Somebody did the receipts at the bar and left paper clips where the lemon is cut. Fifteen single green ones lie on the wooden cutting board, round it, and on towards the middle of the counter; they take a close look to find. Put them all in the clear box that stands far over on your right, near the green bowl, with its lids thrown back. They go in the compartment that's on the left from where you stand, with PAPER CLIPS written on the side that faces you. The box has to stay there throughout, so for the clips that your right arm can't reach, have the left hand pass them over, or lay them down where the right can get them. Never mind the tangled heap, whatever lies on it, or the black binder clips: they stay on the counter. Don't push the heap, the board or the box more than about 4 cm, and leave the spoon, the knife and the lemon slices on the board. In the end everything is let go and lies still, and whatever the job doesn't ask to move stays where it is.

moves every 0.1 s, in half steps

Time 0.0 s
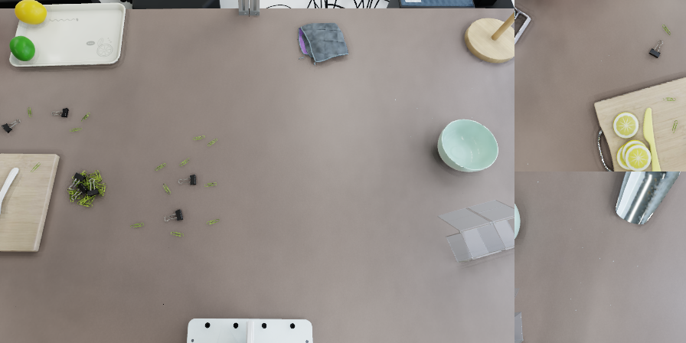C570 R694648307498600501597502522088 L292632319506600501596495471088

R484502499500506500460 L506504504500496500460
R468504497500510500460 L512508508500492500460
R420508493500516500460 L529520517500488502460
R379510489500520500490 L545530526500484502490
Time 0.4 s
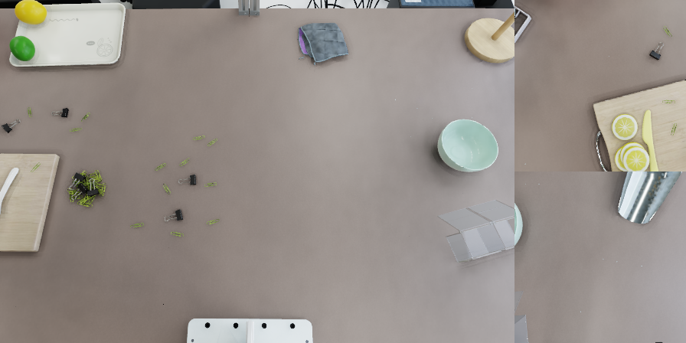C570 R690648307498600501598502519067 L294633320506600501596495474071

R337514485500526500460 L568544539500480502460
R307518482500528500468 L586556551500478502464
R289520481500532500480 L602564558500476502478
R277520479500534500480 L613572563500474502480
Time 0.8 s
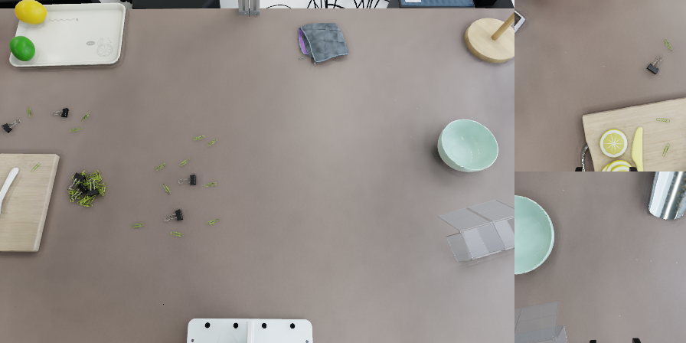C570 R668650305498600501600502507032 L303639325505600501598496483038

R273520477500536500491 L617574567498472502485
R271520475500536500500 L621576569498470502495
R269520477500538500500 L621578569498470502500
R267520477500540500500 L621578569498468502500
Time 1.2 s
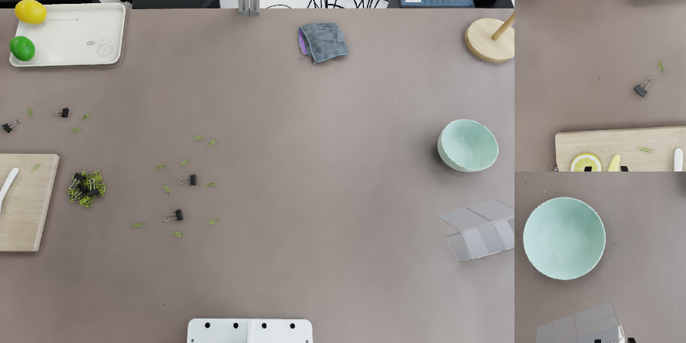C570 R641653303499600502600501492028 L317648334504600501600496495027

R267522477500542500500 L623580569500468502500
R269522475500544500500 L623580569500468502500
R269522475500544500500 L623580567500468502500
R269520475500546500500 L621580567498468502500
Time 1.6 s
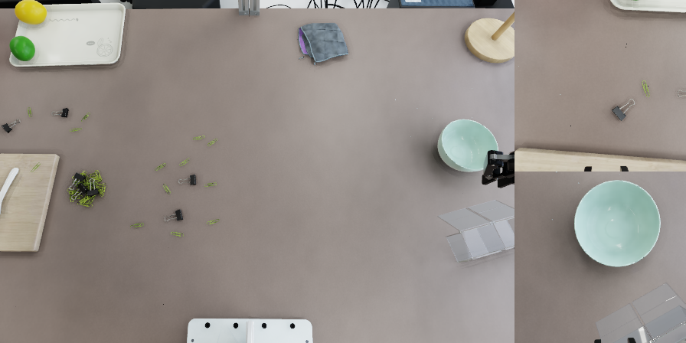C570 R617655301499600502597501477028 L330656341503600501600497507027

R269520475500546500500 L619582565498470502500
R269520475500546500500 L615584563498470502500
R269520475500546500500 L604582558498472502500
R269520475500548500500 L592580552498472502500
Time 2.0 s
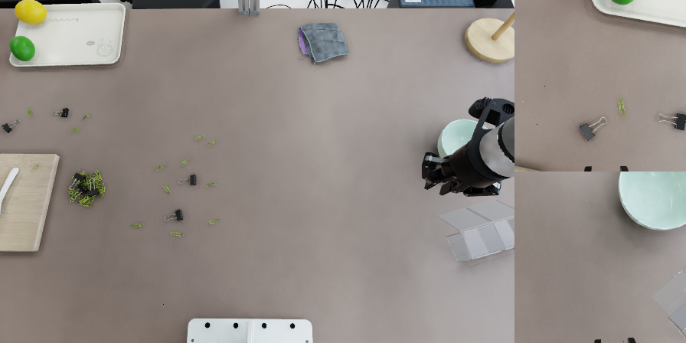C570 R586658298500600502590501456028 L345667349502600501598498521027

R269520475500548500500 L574572541498474502500
R271522475498548500500 L559566532500476502500
R271522475498548500500 L541554522500478502500
R271522475498546500500 L527542515500480502500
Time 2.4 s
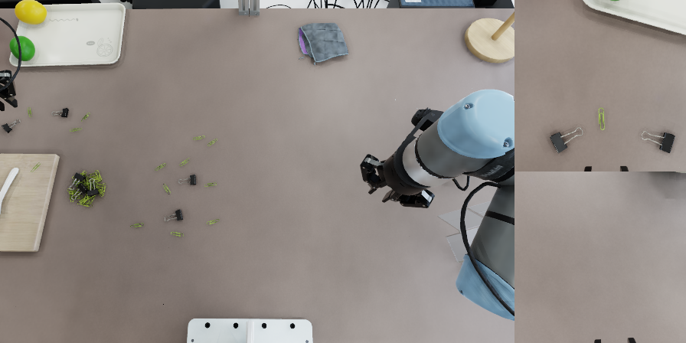C570 R559661295500600501579501439028 L352675354501600500595499531027

R269522477498546500500 L514528509500486502500
R269522477500546500500 L508518504500490500500
R269522477500546500500 L504510502
R269522477500544500500 L502504502
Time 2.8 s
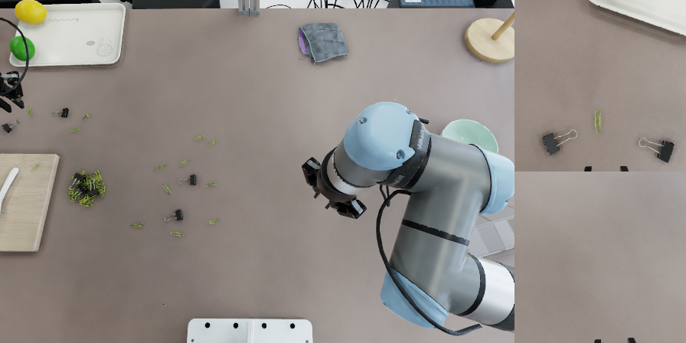C570 R535663293500600501568501427028 L354677354500600500594500535027

R271520475500542500500 L502502500
R271520475498542500500
R271522475498540500500
R271522477498538500500
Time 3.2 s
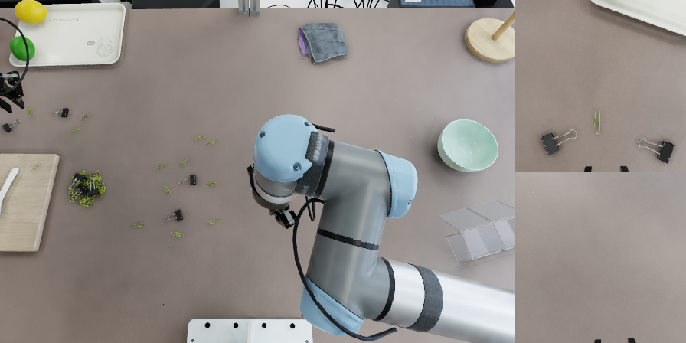C570 R504667290500600500552500415028 L354678354501600500593499536027

R275534477500536500500
R281544479500534500500
R313560482500532500500
R345574482500532500500
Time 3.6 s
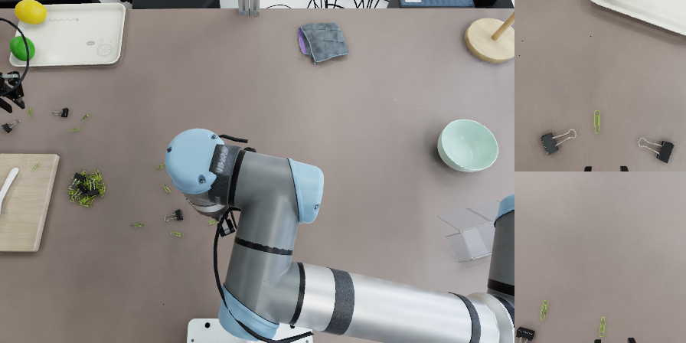C570 R478672288500600500539500408028 L354678354501600500593499536027

R393572488500528500500
R432566491500526500500
R462546494500518500500
R480530497500512500500
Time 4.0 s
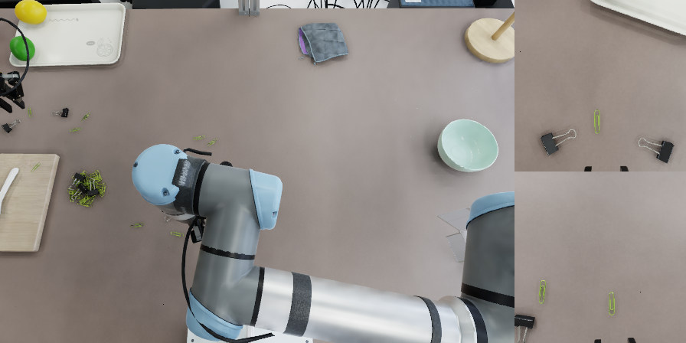C570 R468680287500600500529500404028 L354678354501600500593499536027

R488516498500508500500
R494508498
R496502498
R496500498
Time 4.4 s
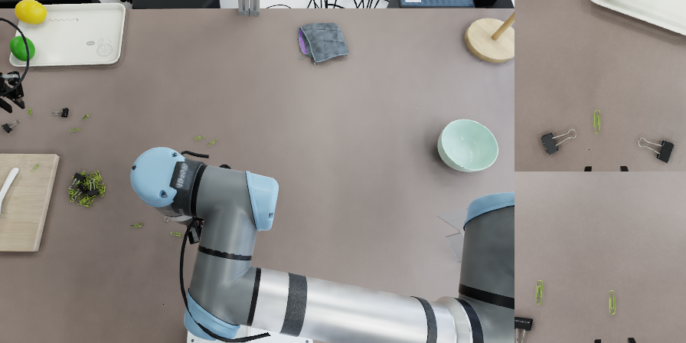C570 R468681287500600500527500404028 L354678354501600500593499536027

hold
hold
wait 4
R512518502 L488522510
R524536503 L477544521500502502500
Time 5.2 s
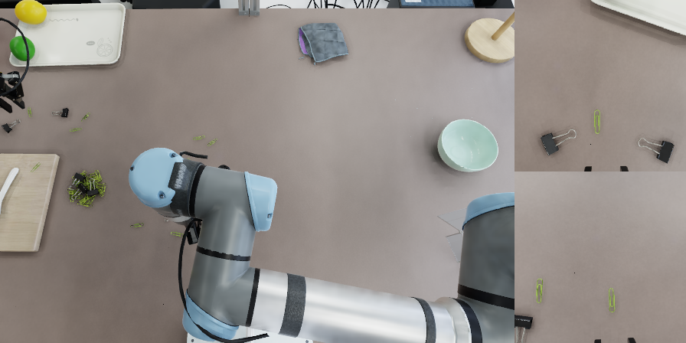C570 R467681287500600500527500404028 L354678355501600500593499536027

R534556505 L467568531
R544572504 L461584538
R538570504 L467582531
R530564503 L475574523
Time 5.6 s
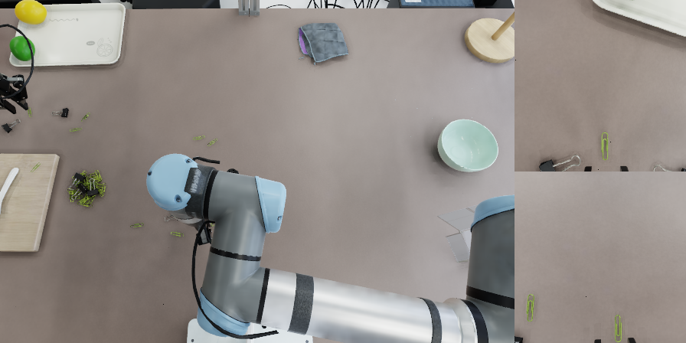C570 R471688287500600500527500404028 L349687358500600500594500535027

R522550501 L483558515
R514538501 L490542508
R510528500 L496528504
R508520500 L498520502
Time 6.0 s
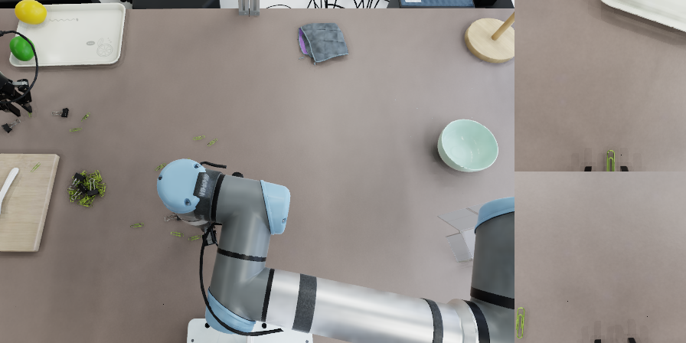C570 R472693287500600500527500404028 L348692360500600500594500535027

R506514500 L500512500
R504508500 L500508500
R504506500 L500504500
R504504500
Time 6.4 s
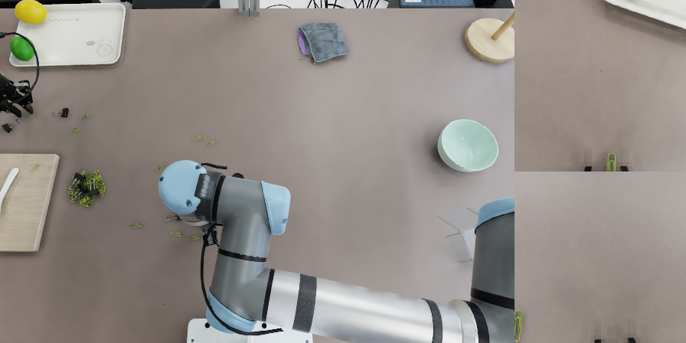C570 R473694287500600500527500404028 L348693360500600500594500535027

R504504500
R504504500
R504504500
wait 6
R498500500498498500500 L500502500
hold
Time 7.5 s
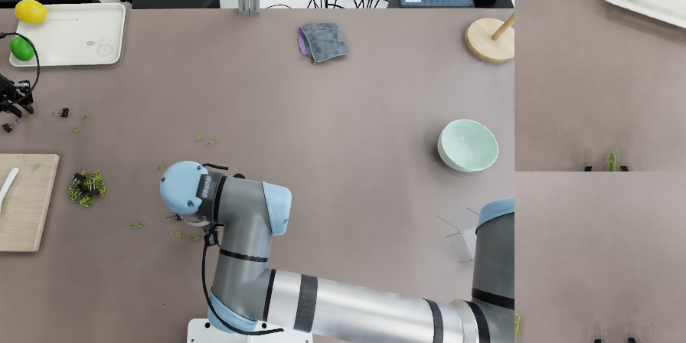C570 R473695287500600500527500404028 L348694360500600500594500535027

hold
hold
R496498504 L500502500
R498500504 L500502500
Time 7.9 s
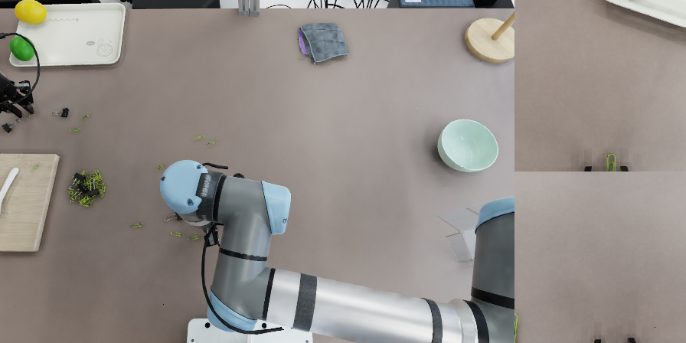C570 R473695287500600499528499404028 L348694360500600500594500535027

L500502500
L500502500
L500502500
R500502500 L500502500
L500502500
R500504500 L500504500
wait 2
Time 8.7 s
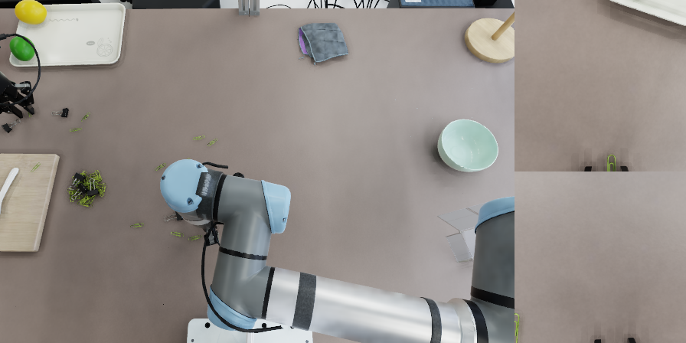C570 R473695287500600499528499404028 L348695360500600500594500535027

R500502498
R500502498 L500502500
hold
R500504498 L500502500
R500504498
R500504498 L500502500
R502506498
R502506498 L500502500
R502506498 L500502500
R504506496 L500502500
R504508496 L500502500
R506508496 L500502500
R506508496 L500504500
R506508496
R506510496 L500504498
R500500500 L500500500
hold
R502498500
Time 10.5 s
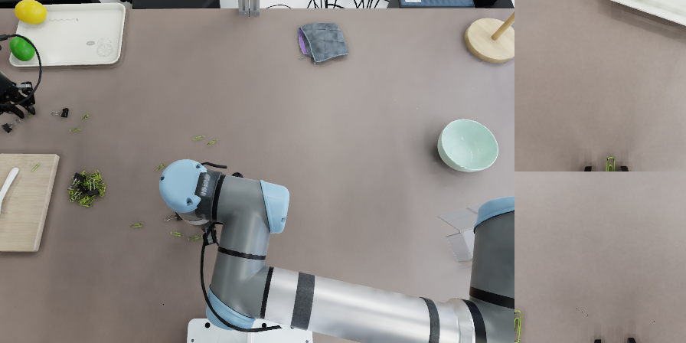C570 R472695288500600500527500404028 L348695360500600501594500535027

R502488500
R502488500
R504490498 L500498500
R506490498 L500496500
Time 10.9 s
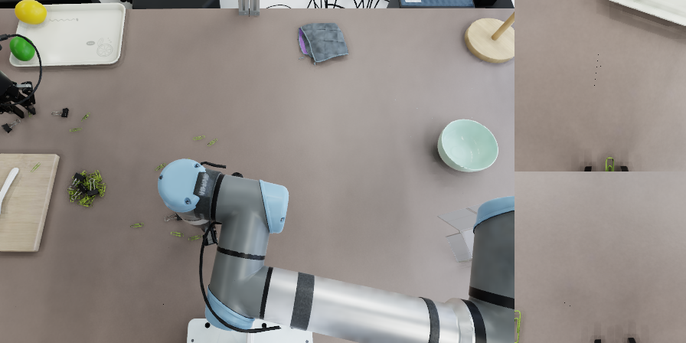C570 R472695287500600499527499404028 L348695360500600500594500535027

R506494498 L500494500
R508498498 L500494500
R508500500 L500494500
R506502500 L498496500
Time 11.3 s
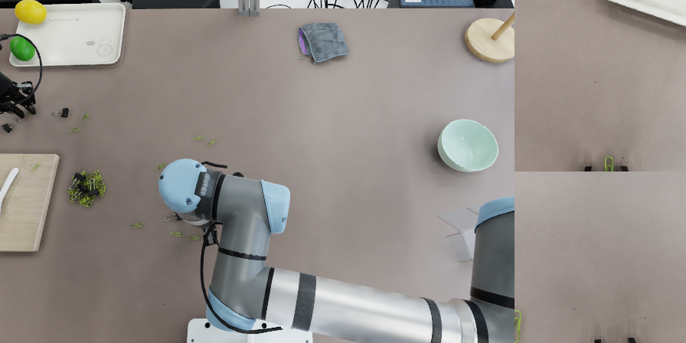C570 R473694287500600499527499404028 L348695360500600500594500535027

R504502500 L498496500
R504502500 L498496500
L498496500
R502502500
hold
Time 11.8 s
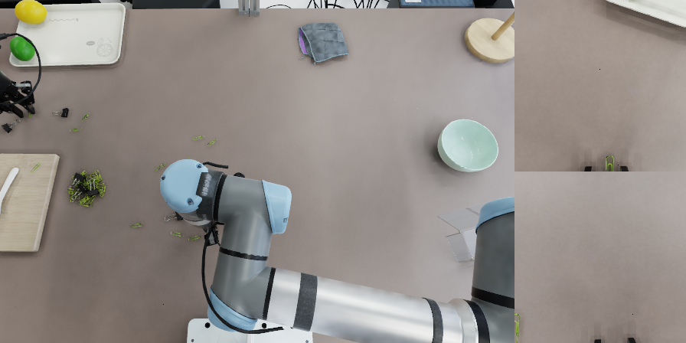C570 R473694287500600499527499404028 L348695360500600500594500535027

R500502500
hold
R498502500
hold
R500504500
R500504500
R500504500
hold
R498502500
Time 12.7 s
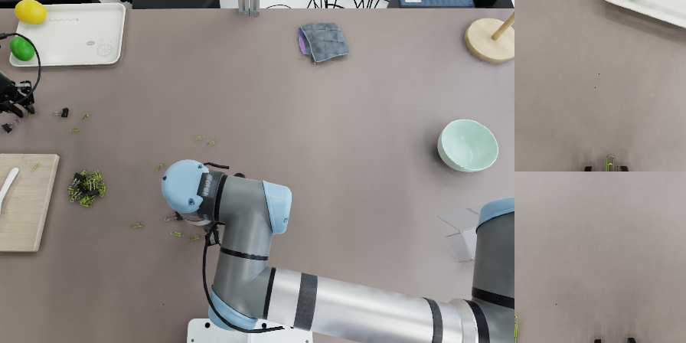C570 R473695287500600499528499404028 L348694360500600500594500535027

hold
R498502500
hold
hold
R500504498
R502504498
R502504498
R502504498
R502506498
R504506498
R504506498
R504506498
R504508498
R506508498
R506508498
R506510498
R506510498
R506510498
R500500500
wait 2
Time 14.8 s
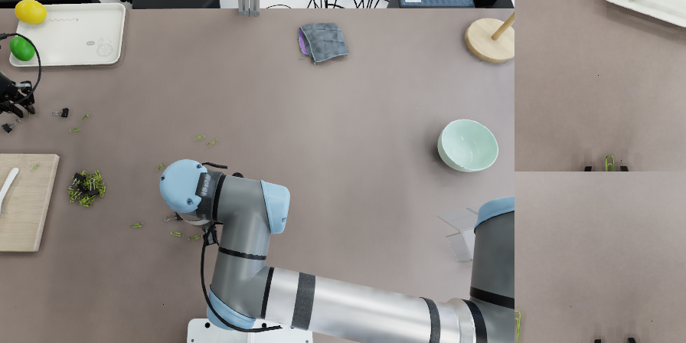C570 R472695288500600499528500404027 L348695360500600500594500535027

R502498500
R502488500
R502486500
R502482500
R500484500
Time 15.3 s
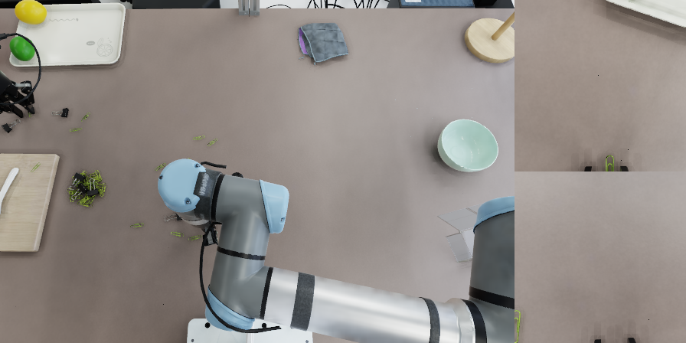C570 R472695287501600499528499404027 L348695360500600500594500535027

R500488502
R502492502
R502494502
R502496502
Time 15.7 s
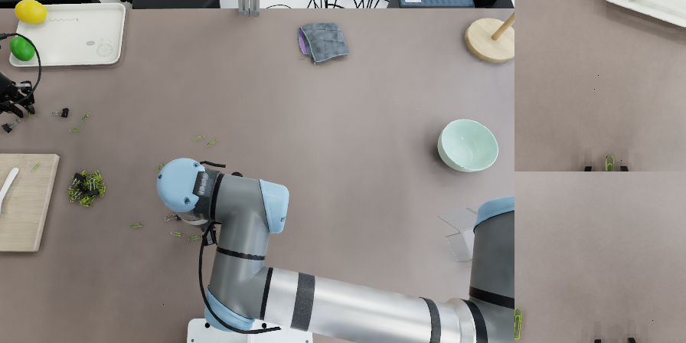C570 R472693287500600499528499404027 L348695360500600500594500535027

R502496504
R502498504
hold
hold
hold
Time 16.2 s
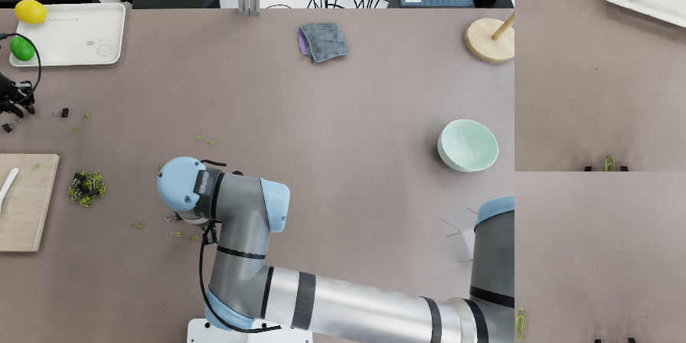C570 R473693288500600499528499404027 L348695360500600500594500535027

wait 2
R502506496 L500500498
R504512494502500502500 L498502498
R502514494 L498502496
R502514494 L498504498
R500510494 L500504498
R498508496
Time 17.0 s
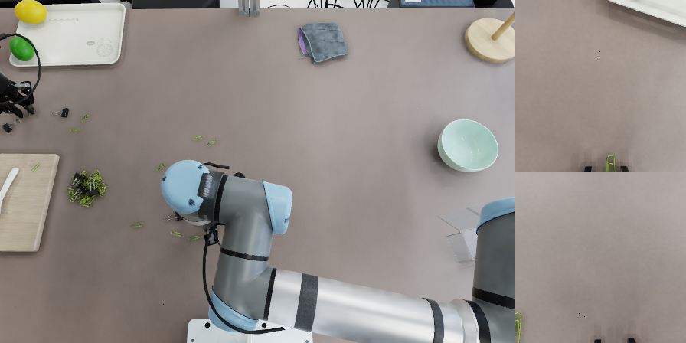C570 R473694288500600500528500404027 L348695360500600500594500535027

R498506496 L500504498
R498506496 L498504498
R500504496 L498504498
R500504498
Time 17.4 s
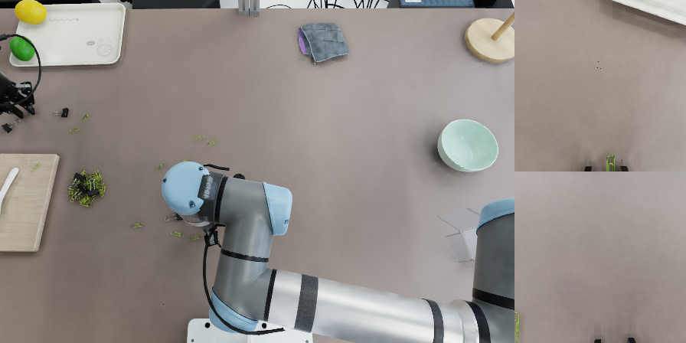C570 R473695287499600500528500404027 L348695360500600500594500535027

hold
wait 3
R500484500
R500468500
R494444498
